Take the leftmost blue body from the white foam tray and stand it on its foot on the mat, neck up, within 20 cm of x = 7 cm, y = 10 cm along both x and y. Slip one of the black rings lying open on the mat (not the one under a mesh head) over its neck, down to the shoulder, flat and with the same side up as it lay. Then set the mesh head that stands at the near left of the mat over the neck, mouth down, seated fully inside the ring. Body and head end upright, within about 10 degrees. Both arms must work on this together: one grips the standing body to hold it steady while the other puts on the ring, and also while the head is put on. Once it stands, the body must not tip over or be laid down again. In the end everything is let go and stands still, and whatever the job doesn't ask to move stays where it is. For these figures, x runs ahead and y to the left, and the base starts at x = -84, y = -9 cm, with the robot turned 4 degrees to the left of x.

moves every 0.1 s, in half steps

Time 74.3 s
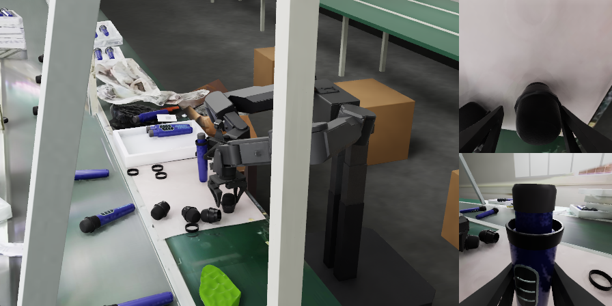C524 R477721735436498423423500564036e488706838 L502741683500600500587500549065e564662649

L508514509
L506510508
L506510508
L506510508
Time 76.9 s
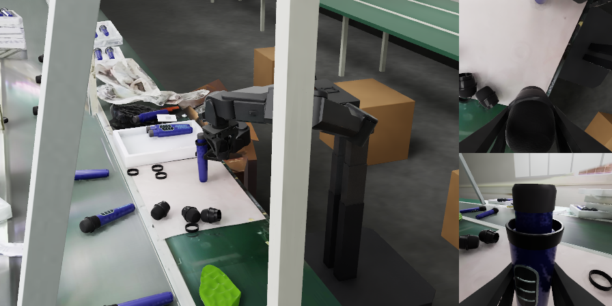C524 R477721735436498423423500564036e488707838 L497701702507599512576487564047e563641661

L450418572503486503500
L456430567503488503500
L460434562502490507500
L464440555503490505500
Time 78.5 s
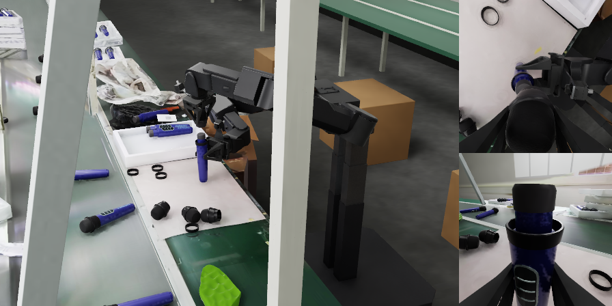C524 R477721735436498423423500564036e488707838 L479690739505598521562480576047e543640683

L501512492e497516484
L501516490e498518482
L504516493
L503512492
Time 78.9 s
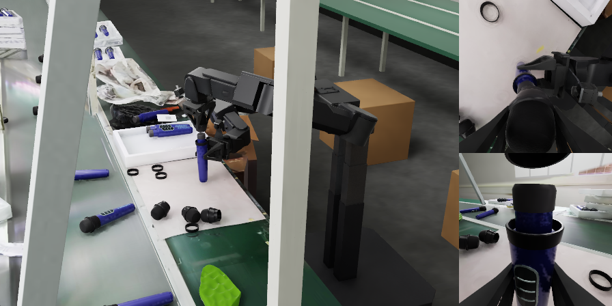C524 R477721735436498423423500564036e488707838 L479693738506598521562480576047e542642682

L501510492
L501510492
L500506494
L500502494
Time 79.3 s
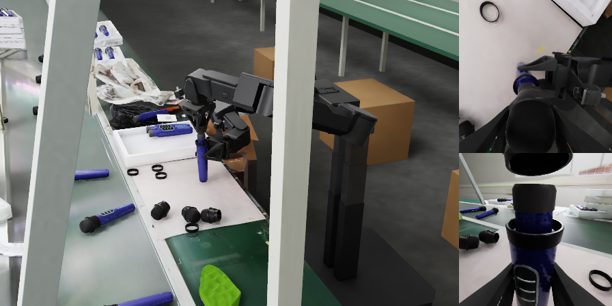C524 R477721735436498423423500564036e488707838 L479694737505598521562480576048e542643681

L500500494
L500500494
L500500494
L499500496
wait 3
L501506498
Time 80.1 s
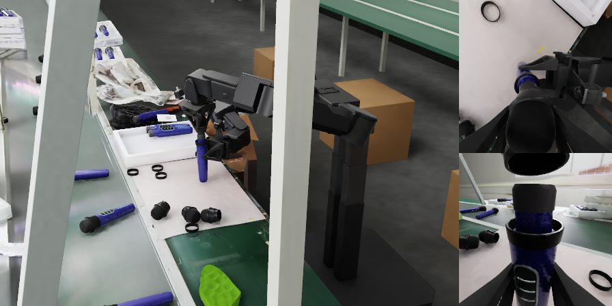C524 R477721735436498423423500564036e488707838 L479694737505598521562481576048e542643681

L499512496
L502520494
L502526494
L503524497
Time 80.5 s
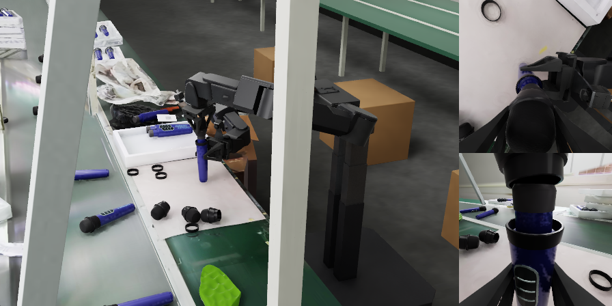C524 R477721735436498423423500564036e488707838 L479697736504598521562481576048e542644680

L503522499
L502516501500500500490
L503516499501500498504
L501518498
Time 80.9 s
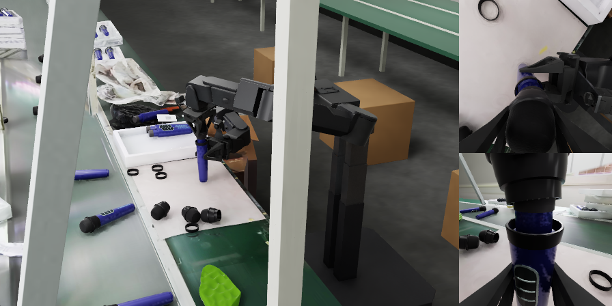C524 R477721735436498423423500564036e488707838 L479700737504598522562480576048e541645679

L499516497
L498512499
L499506502500500500490
L499504504
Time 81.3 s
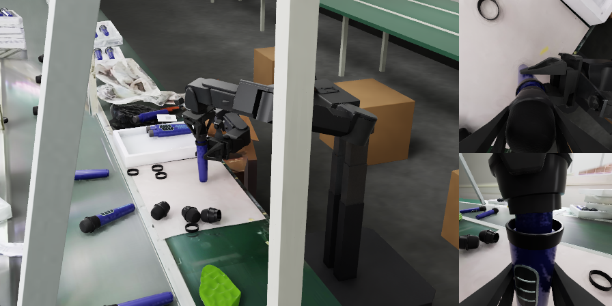C524 R477721735436498423423500564036e488707838 L479702736505597522562480576048e541646679

L501504503498500499504
L501504503
L501502503
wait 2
L501502504
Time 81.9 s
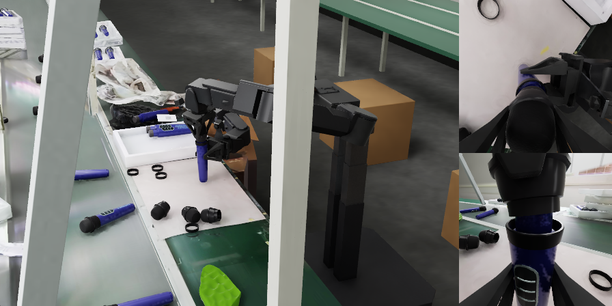C524 R477721735436498423423500564036e488707838 L479702736505598522562480576047e541646679

L500502506
L501504504
L503508505
L503510503
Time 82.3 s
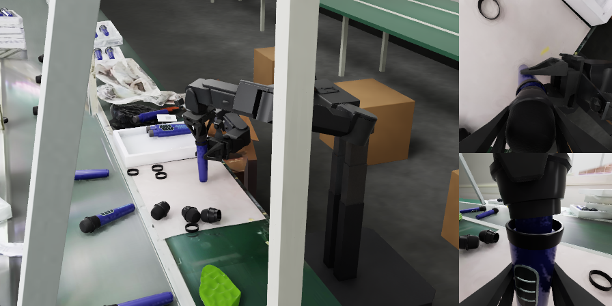C524 R477721735436498423423500564036e488707838 L479702736504598522561480576047e541646679

L502510501
L500510500
L499508497
L501506498
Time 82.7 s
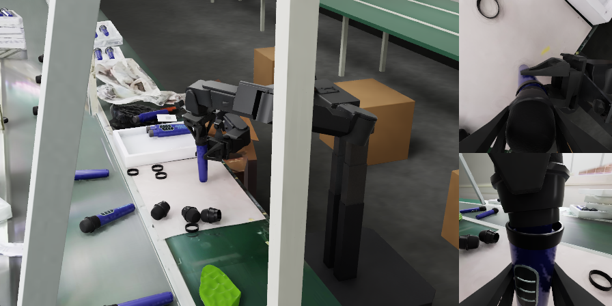C524 R477721735436498423423500564036e488707838 L479704736505598521561480576048e540647679

L500504500
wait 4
L500504500
L501504498
L501506498
L502506501497500501500
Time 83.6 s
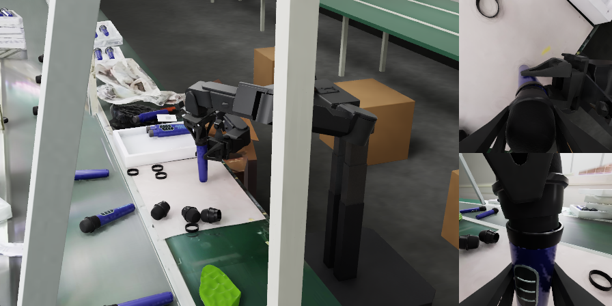C524 R477721735436498423423500564036e488707838 L479705736504598521561481576048e540647679

L501506503493502502500
L504502508485502501490
L504498512478500503504
L505500516473502504500
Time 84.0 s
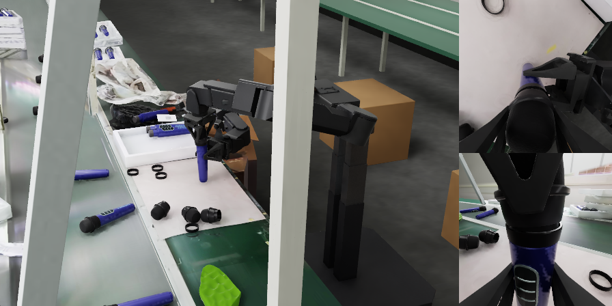C524 R477721735436498423423500564036e488707838 L479706737503599511561489579047e540645682

L509500518474504502500
L509498516485504501500
L509500516491506501500e502472532
L507498511491504501490e504470531
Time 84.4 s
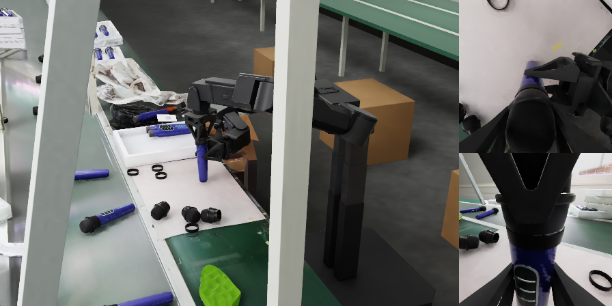C524 R477721735436498423423500564036e488707838 L479706738502600502561497579048e539641687

L507506511490504499490
L506508508496504501504
L504504508
L506504508
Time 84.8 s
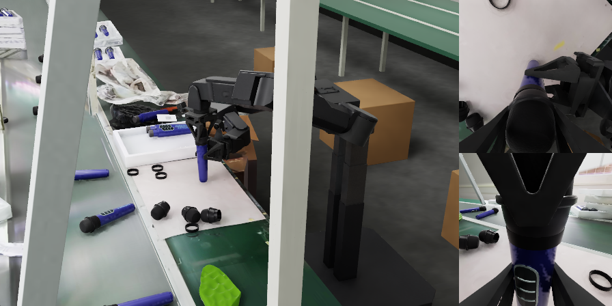C524 R477721735436498423423500564036e488707838 L479706738501600500561500579047e539639689

L506504508
L506504508
L506504508
L506504506
L506504508
L506504508
L506504506
L506504508
L506504508
L506504506
L506504506
L506504506499502497529
L506504506499502497529
L502500507500502500519
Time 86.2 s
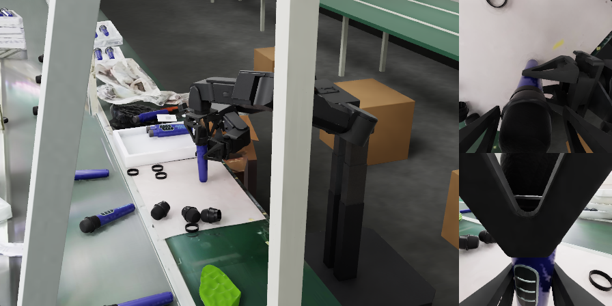C524 R477721735436498423423500564036e488707838 L480707738502600499562500578072e539639690

L499496502
L498496499
L498496499
L498496499
L499480497
L501464496
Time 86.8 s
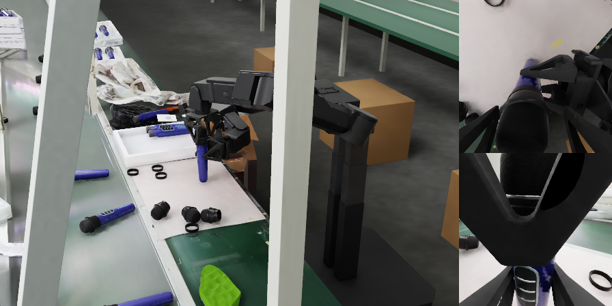C524 R477721735436498423423500564036e488707838 L481707739503600498563499578074e539639690

L503434492
L505404491
L518402472501496509500
L533422452502494507500
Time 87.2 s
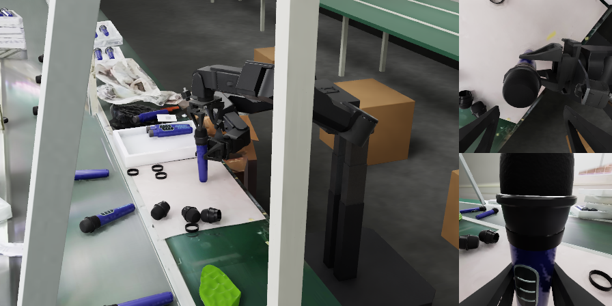C524 R477721735436498423423500564036e488707838 L484694736504600498563499578074e544634689

L531456458
L521478482
L516486497
L515484494e523478499
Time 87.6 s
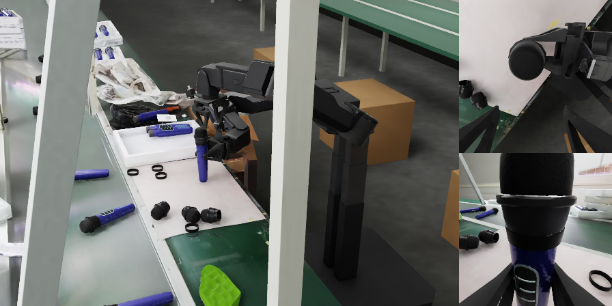C524 R477721735436498423423500564036e488707838 L489691733504600499563498578074e549632684

L511480491e523476499
L505482485496498505500
L501492490
L500494494
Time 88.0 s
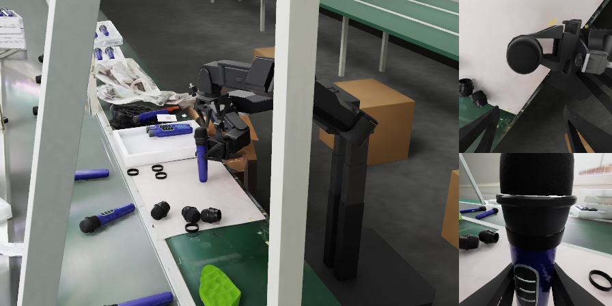C524 R477721735436498423423500564036e488707838 L490690732503600499563499578074e551629685

L500492494
L500492494
L500492494
L500492494
L501494496
hold
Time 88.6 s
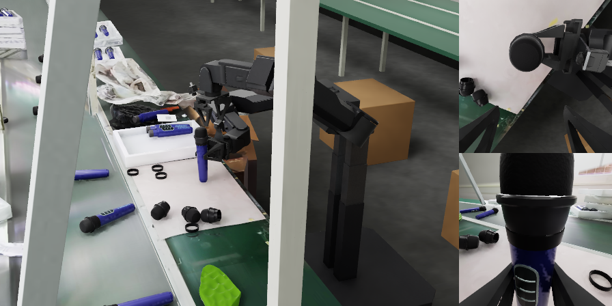C524 R477721735436498423423500564036e488707838 L490689732503600499562500578074e552629684

hold
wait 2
R503500499500498500540
R503500499500498500540
R500492500497500501531
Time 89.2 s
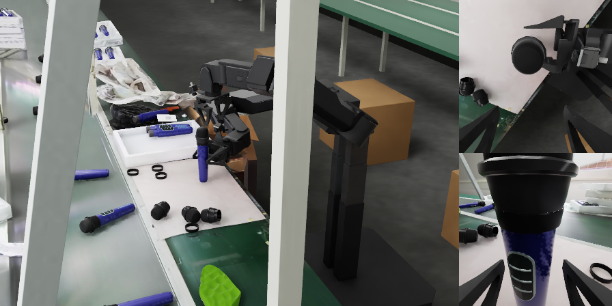C524 R477725735436501423423500564069e488708838 L490689732502600499562500578074e552629684

R499474497494500504510
R501476498495498503500
R503484497
R502486501
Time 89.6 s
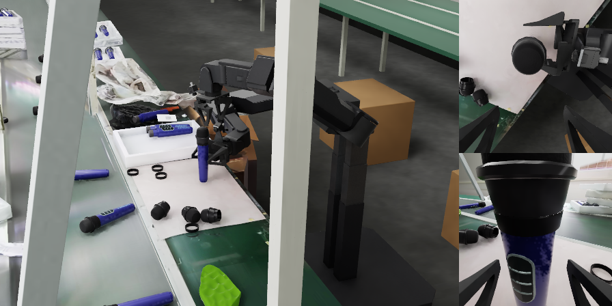C524 R477724735436501423423501564074e488707839 L490689732502600498562500578074e552629684

R512486515
R523486531
R540486539
R543486536
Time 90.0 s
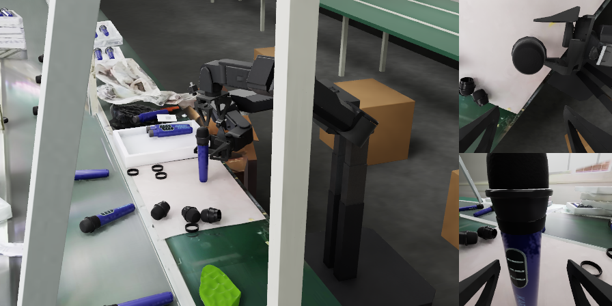C524 R480722741434500425425501566074e489707842 L490689731502600499562500578074e552629684

R542492527
R533492522
R528494518
R521496512
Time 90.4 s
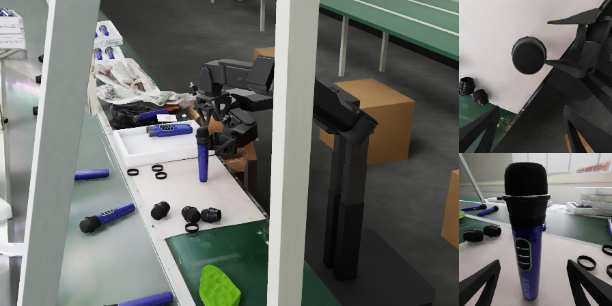C524 R484720745435499424424501565074e489706845 L490689731502600499562500578074e552629684

R520496509
R518496510
R519494513
R517494512e506508513
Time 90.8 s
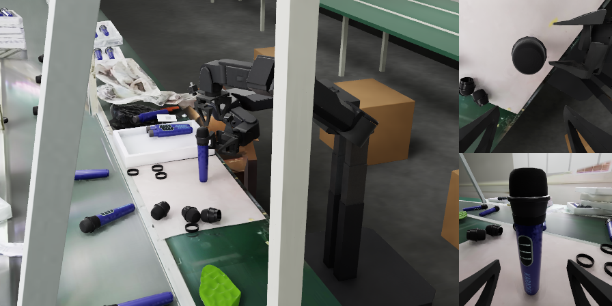C524 R486719747435499424424500565074e490706846 L490689731502600499562500578074e552629684

R517494512e506510513
R516502510
R513504505
R510502501
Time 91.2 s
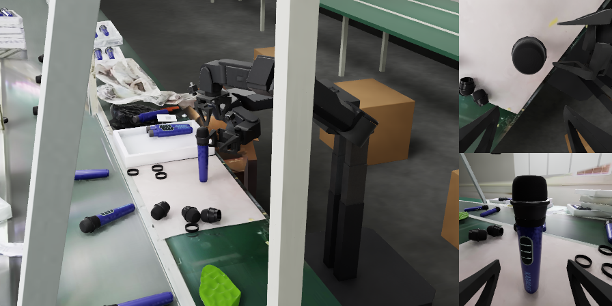C524 R487719748435499424424500565074e490706847 L490689731502600499562500578074e552629684

R508504501
R508502503
R508504503
R506502502
R504502499
hold
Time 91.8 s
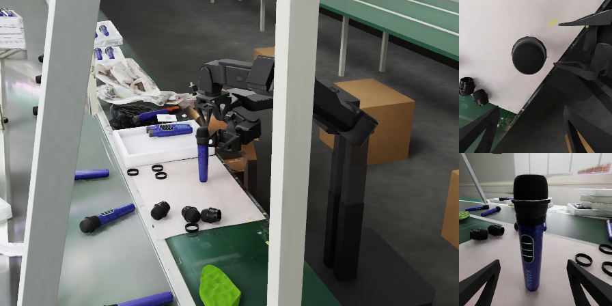C524 R488719748436499423423500564074e490707848 L490689731502600499562500578074e552629684

hold
hold
hold
hold
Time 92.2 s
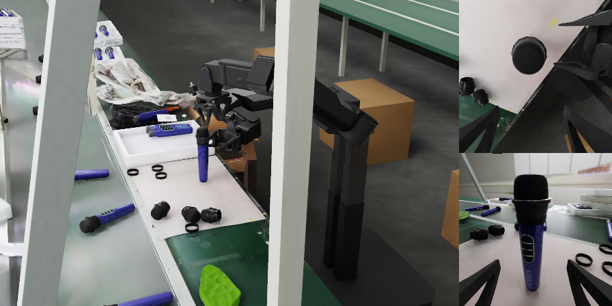C524 R488719748436499423423500564074e490707848 L490689731502600499562500578074e552629684

hold
hold
hold
hold
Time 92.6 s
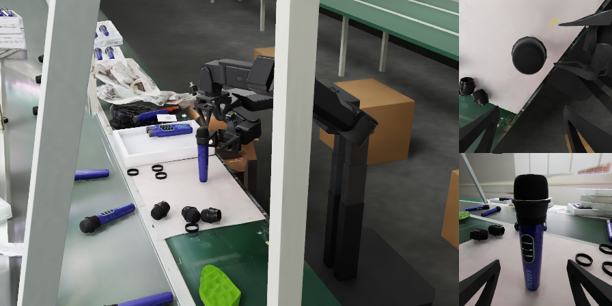C524 R488719748436499423423500564074e490707848 L490689731502600499562500578074e552629684

hold
hold
hold
hold
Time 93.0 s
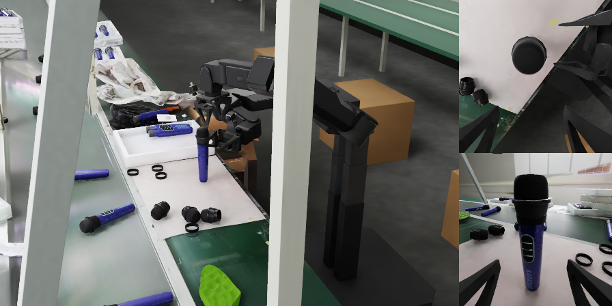C524 R488719748436499423423500564074e490707848 L490689731502600499562500578074e552629684

done
